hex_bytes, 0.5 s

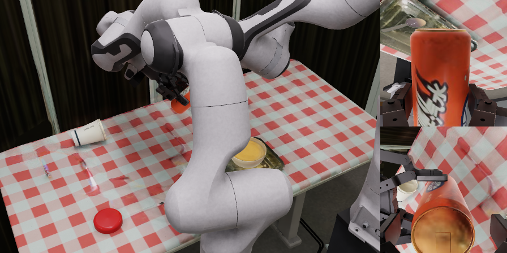R 41 805 1187, -61 77 19, 74 63 -23, 85. L -11 851 1205, 73 64 -23, 30 0 95, 51. Camera 1059, 0 63 78, 100 0 0

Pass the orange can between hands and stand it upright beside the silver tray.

8017FB7F6816811814DC28027FB7FE800800800E03
